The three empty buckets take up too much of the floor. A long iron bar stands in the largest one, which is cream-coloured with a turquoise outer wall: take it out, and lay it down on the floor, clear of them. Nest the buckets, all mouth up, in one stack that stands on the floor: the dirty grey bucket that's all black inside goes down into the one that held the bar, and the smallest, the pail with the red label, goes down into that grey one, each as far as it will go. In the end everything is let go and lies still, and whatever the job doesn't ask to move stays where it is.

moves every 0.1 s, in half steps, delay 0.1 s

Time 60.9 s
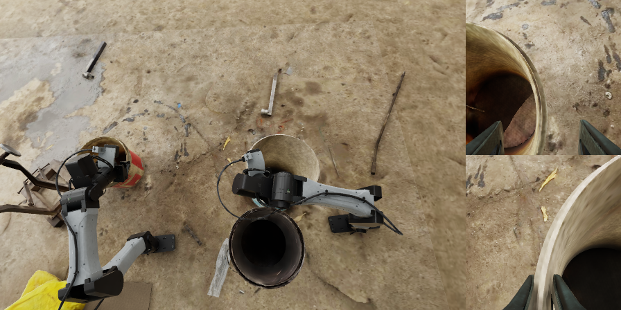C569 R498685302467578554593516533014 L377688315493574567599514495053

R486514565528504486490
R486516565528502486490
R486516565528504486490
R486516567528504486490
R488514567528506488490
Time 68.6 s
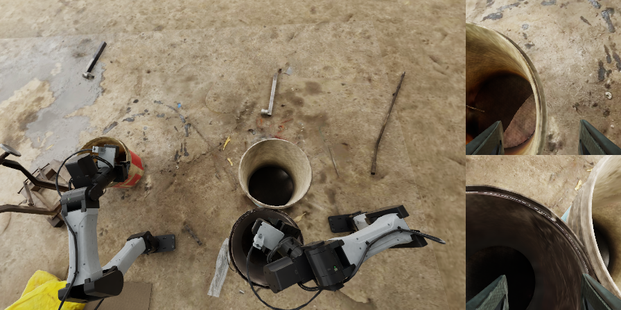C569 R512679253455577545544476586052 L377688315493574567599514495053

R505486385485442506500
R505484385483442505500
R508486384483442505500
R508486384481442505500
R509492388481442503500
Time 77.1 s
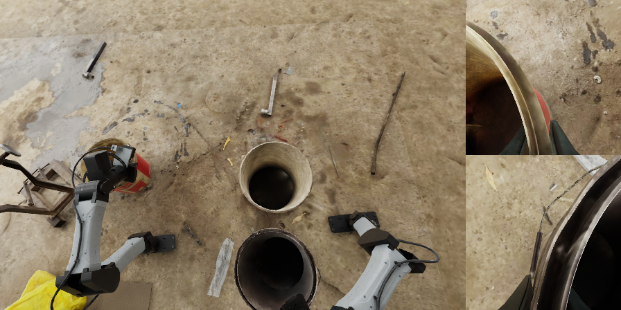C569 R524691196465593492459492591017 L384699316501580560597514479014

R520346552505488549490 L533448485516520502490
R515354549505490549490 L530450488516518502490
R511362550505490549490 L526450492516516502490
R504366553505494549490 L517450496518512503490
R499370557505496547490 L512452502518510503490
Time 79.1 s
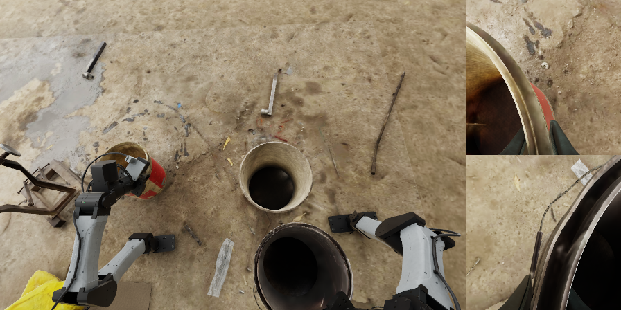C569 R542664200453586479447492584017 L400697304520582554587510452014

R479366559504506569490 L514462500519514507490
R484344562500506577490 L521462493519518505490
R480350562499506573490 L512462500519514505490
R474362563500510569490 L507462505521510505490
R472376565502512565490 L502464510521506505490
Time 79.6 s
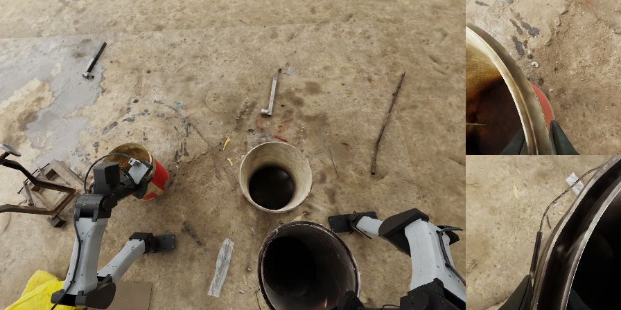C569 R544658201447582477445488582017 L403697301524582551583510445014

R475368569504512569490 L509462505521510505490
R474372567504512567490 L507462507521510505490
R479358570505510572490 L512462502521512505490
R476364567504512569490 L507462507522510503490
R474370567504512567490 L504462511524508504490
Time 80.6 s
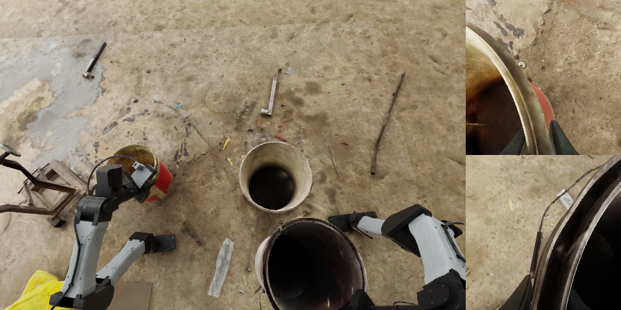C569 R546652203439576476445482582017 L407697298528583548579509439014

R473372573504516565490 L500460516523506506490
R473376571503516563490 L499462518525504506490
R473372571504518565490 L502460516525506506490
R473376569504516563490 L500460516526506504490
R475372573504516565490 L502460516524506504490
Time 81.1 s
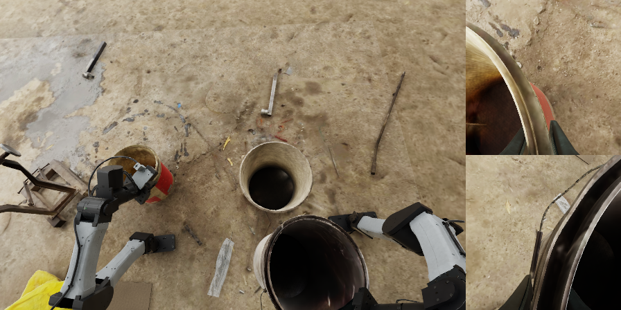C569 R546649204437573475445480581017 L408697297529583547577509437014

R474376577506518566490 L502460514526506504490
R474378577506518564490 L502460516526506504490
R476376577506518564490 L502460514526506504490
R474376577506518564490 L502460516526506504490
R474378575506518564490 L499460518525506506490
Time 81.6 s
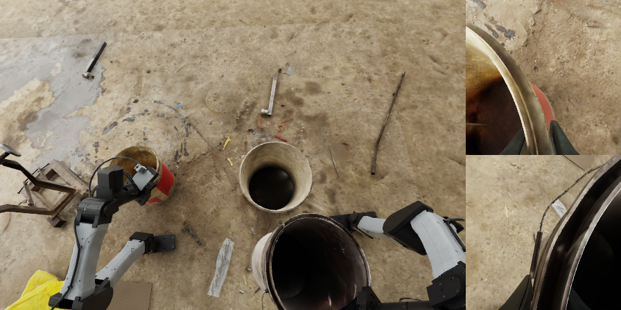C569 R547647205434571475446478581017 L409697296531583547576508435014

R476376577506518564490 L502460516525506506490
R476378577504518563490 L499460518525506506490
R476378575505518561490 L499460520526504504490
R478376578504520563490 L499458518526504504490
R476378575504520563490 L499458520526504504490
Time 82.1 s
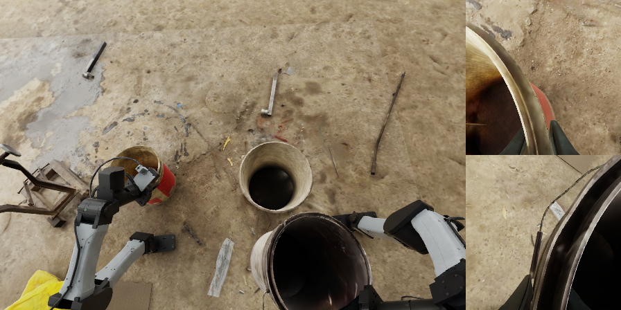C569 R547646206433570475446477581017 L410697295531583546575508434014

R475382573505520561490 L497458520526504504490
R475384573505520559490 L497458522526504504490
R473386573505520559490 L497458522526504504490
R473386573505520559490 L497458522526504504490
R473386573505520559490 L497458522526502504490
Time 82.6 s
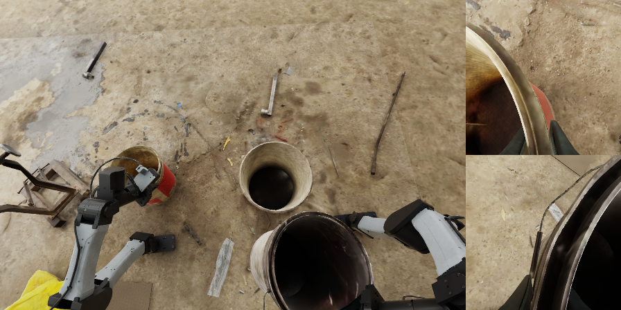C569 R547645206432569475446476581017 L410697295532583546574508433014

R471390570505520557490 L497460522526502504490
R466398564506522555490 L496462524524500504490
R460416549507522548490 L496468524520500503490
R455438530508522540490 L497476522514500502490
R452456511507520531490 L498482516510498502490
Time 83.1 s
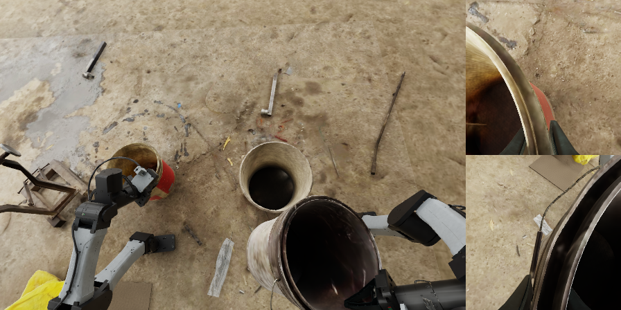C569 R549635214423559475450470581017 L411694296532580551573514433014

R456470497505516523490 L497490510
R461474490499514520490 L497498504
R464476486497512518490
R470480487496510514490
R477482492496510512490
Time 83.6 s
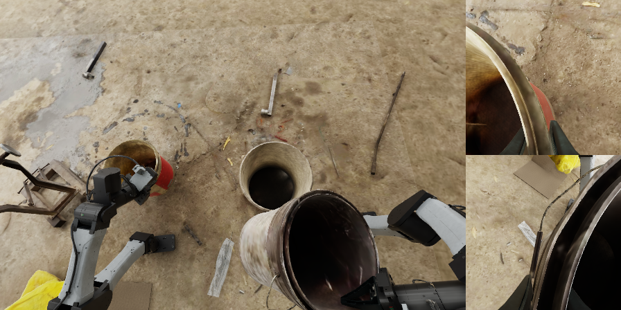C569 R546633215418554480455463581017 L410692297531578554573517434014

R482484501497510510490
R489480508496510512490
R492476513494510511490
R492476515494510511490
R494474515494510511490
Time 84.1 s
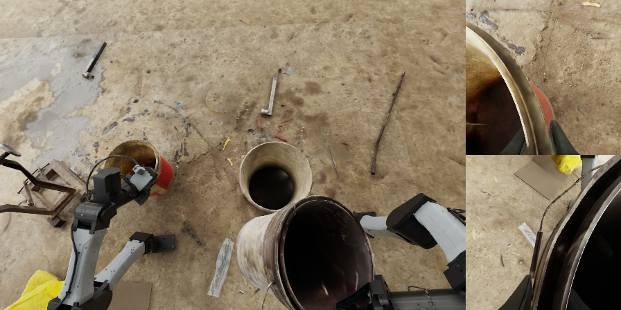C569 R544634213418554480455462581017 L410692297531578554573517434014

R494474515494510511490
R494474515494510511490
R494474515494510511490
R494476515494510511490
R496470524496510514490
R501464531499510518490
R505456545503512521490
R508450556506514525490
R505446572510518528490
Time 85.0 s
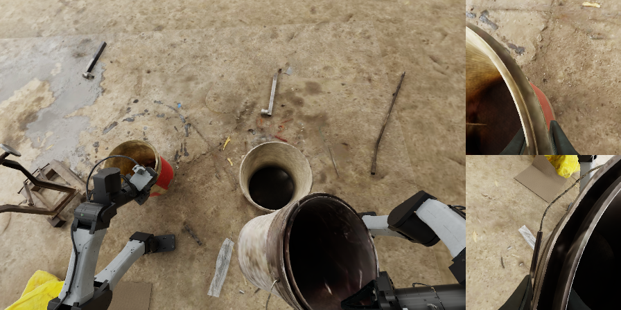C569 R546632214417552479455463581017 L410692297531578554573517434014

R507446584514520528490
R506448594516522527490
R503452598516524525490
R501462599517526521490
R499474597518526515490
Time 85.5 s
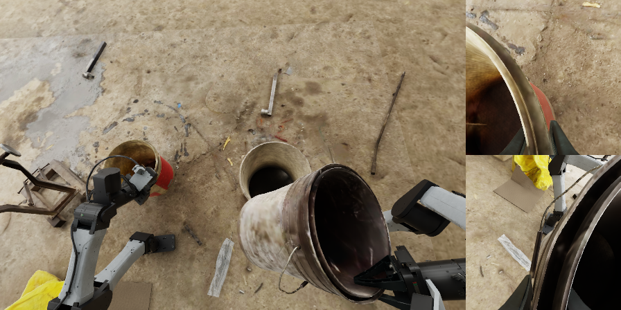C569 R551622229410539484467458585017 L410692297531578555573517434014

R498486595517528511490
R494498582517526505490
R487510547518518499490
R482514526519514495490
R477522507520508491490
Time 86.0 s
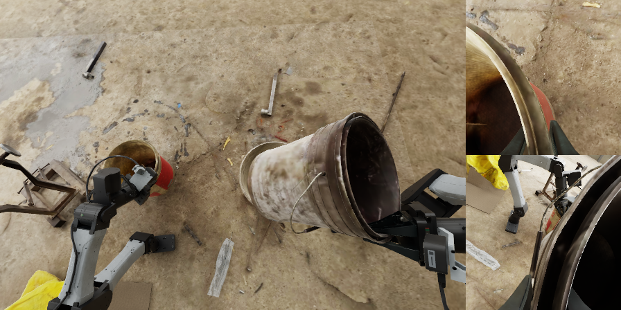C569 R555616252405530503489457590017 L410692297531578555573517434014

R472528496518504489490
R472528484516498486490
R474526484516498488490
R475522480514496490490
R475522480514494490490
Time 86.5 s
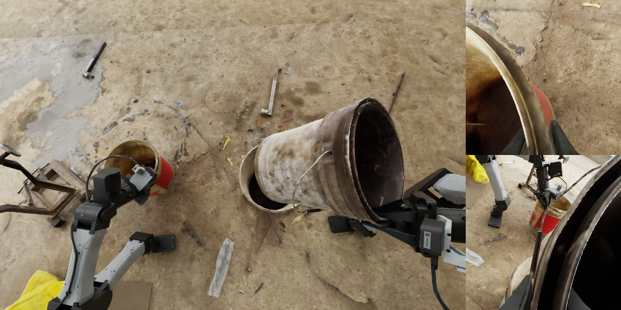C569 R556616258405530512497455589017 L410692297531578555573517434014

R472522482512496490490
R469520477512496490490
R468518471512494490490
R466520469512492488490
R464522470512492488490
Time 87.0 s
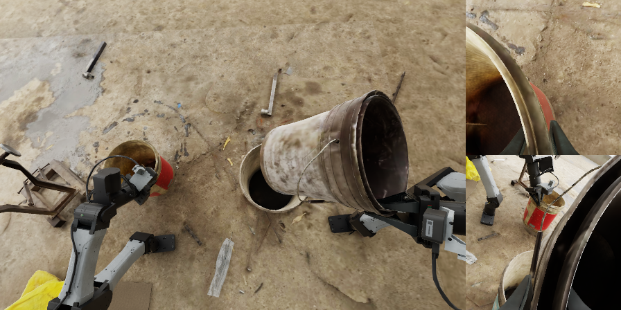C569 R559617262406529516501455589017 L410692297531578555573517434014

R462522468512492488490
R463520464512490488490
R462518458512488488490
R460518455512486488490
R460518455512486488490
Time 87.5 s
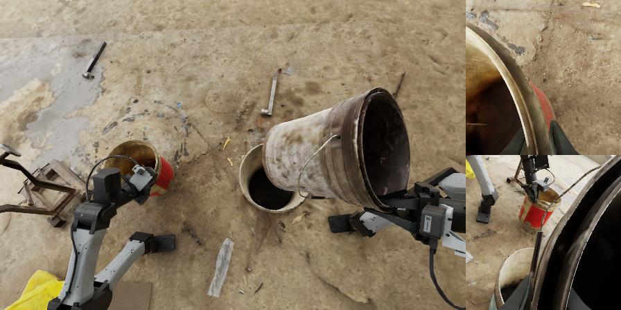C569 R559617264406530518503455589017 L410692297531578555573517434014

R460518455512486488490
R466516460508488489490
R475512468505490493490
R485506479501492496490
R497500493
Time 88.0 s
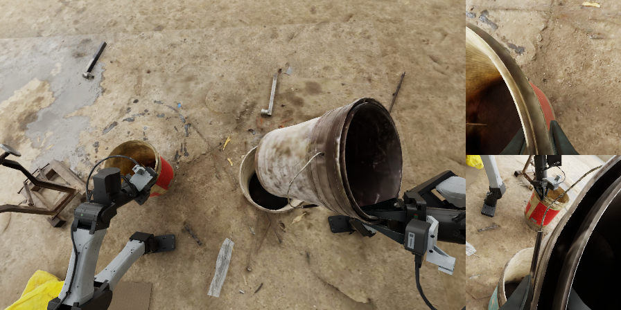C569 R554620258408536515494449586017 L410692297531578554573517434014

R505488507495502507490
R507484517497508510490
R507480519496510512490
R505480519496510512490
R500482514497510510490
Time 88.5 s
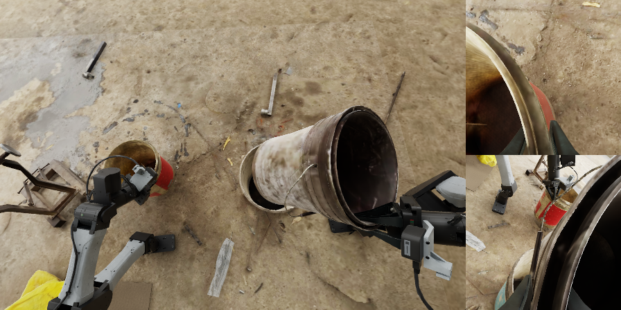C569 R554622257408537510489450586017 L410692297531578554573517434014

R495486509499510508490
R490488502497506506490
R488490498497504506490
R489490494495502503490
R489492492
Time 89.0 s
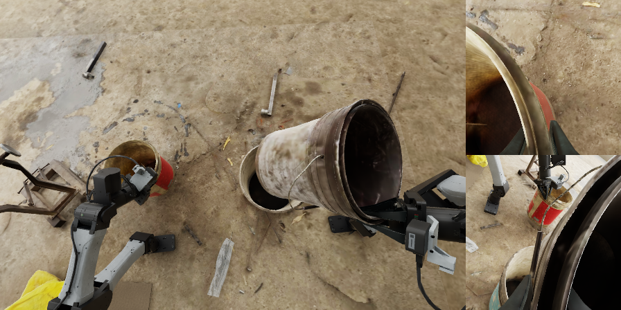C569 R555621259408536514493449586017 L410692297531578554573517434014

R491490495495500505490
R496488497495500507490
R500486500495500507490
R500484500493500509490
R500484500493500509490
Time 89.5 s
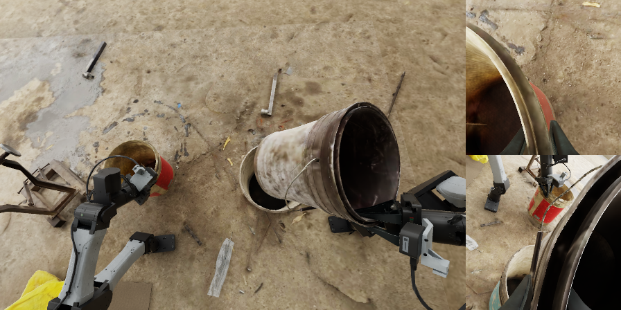C569 R554622258408537515493448585017 L410692297531578554573517434014

R500484498493500507490
R498484498495500507490
R495486495495500507490
R493488495497500506490
R493488495497500506490
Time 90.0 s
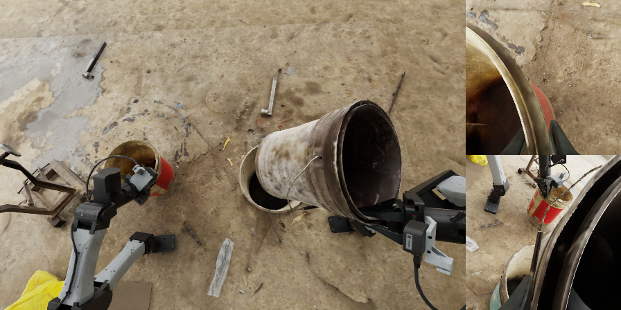C569 R555621259408536514494449586017 L410692297531578554573517434014

R481498493494504501490
R467508491492508497490
R455520489489512492490
R450528484487512490490
R452534481484508487490
R455536479482506487490
R459536480481504489490
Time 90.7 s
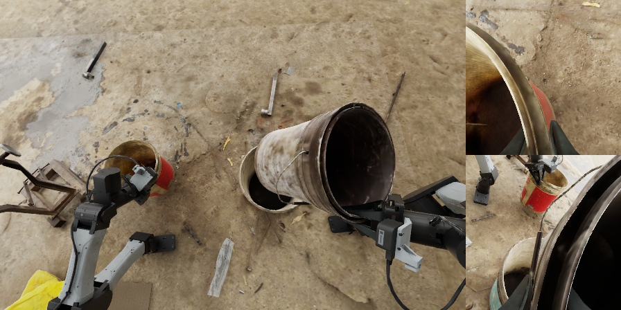C569 R548625260413542524501452588017 L410692297531578554573517434014

R462534484481504489490
R467530489481506491490
R467524493481508493490
R470524495481508495490
R472524496481508495490
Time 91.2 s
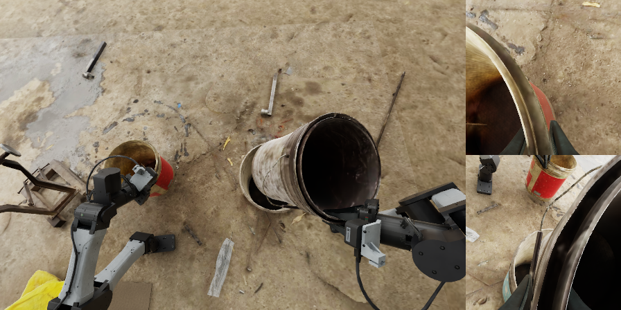C569 R542632260418552526503458591017 L410692297531578554573517434014

R472524498481508495490
R468524499481508495490
R464528500483508493490
R464532499481506491490
R464532499483504489490
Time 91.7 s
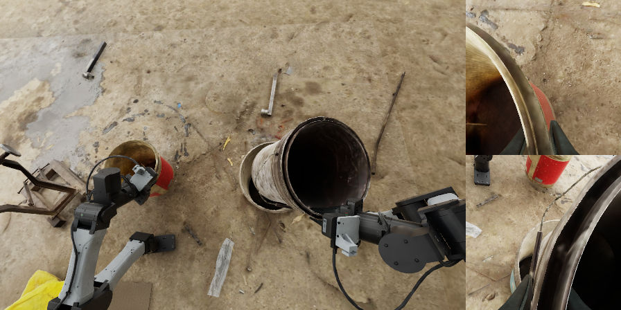C569 R536638262424559528507464593017 L410692297531578554573517434014

R464534497483502489490
R468532495483498489490
R474530496485496490490
R478528497487492490490
R480530497490490488490
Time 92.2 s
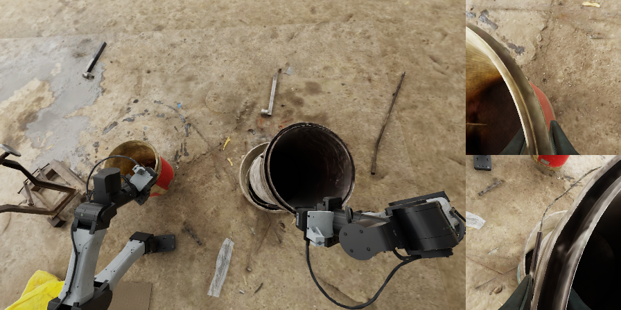C569 R529646263432568526505469595017 L410692297531578554573517434014

R480530497490488488490
R481528495490488488490
R481528493490486488490
R483528491489486490490
R487528492487486490490
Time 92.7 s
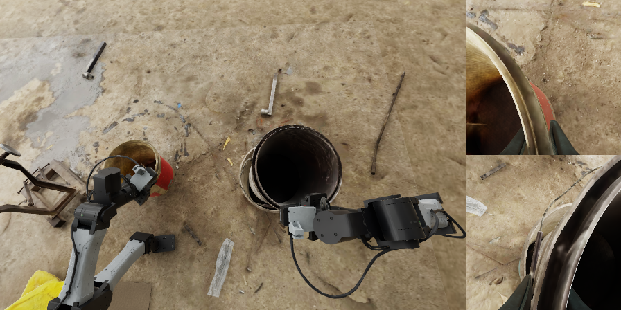C569 R525653265439576522498471596017 L410692297531578554573517434014

R489528494487486490490
R489530494485488492490
R489532494485488492490
R489534494483490493490
R489532494481492495490
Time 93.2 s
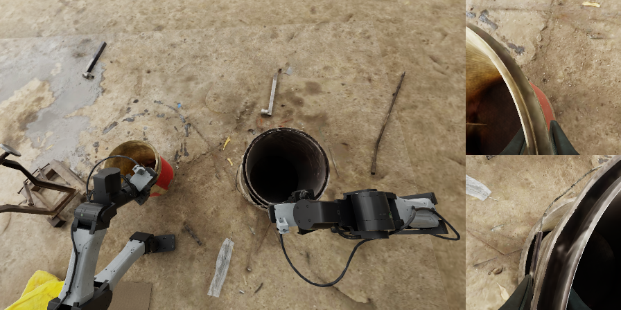C569 R522662268447583516488474596017 L410692297531578554573517434014

R489534494480494497490
R489536492480496501490
R491542493481500503490
R497542493483502507490
R509532493484506514490
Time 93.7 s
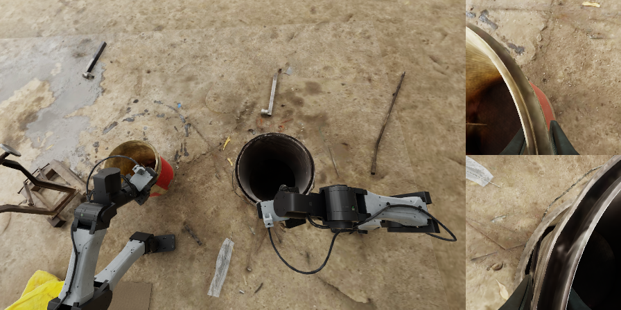C569 R518674270454588512483478596017 L410692297531578554573517434014

R515512496487508520490
R515518496488506512490
R502526498489506508490
R499530496489504504490
R500516490489504508490
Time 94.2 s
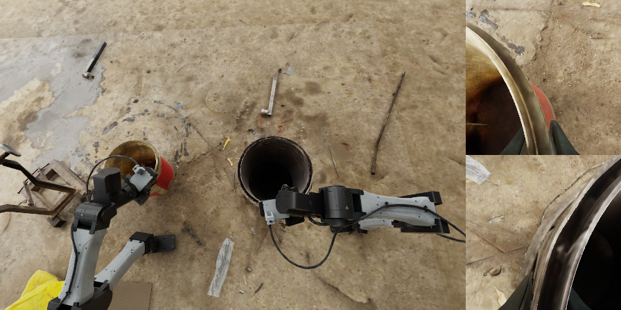C569 R519684272452587511484479597017 L410692297531578554573517434014

R504502488489504508490
R506504489489504508490
R502508490489504506490
R502514490489502504490
R500520488490500502490
